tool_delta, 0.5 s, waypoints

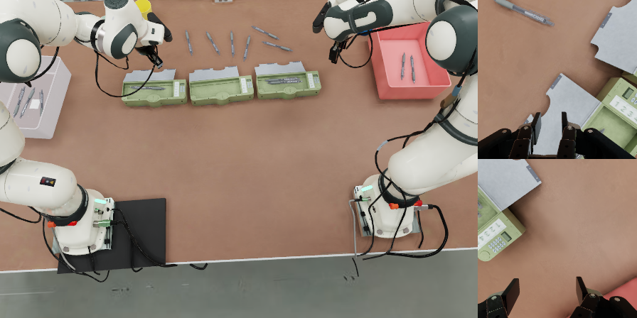R 382 978 798, 15 99 -1, 52 -7 85, 73. L -327 1012 788, 7 99 15, 63 7 -77, 30. Camera 1105, 0 94 35, 100 0 0

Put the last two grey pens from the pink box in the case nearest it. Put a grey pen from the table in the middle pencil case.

R458549506504502529501 L546483517501500470501
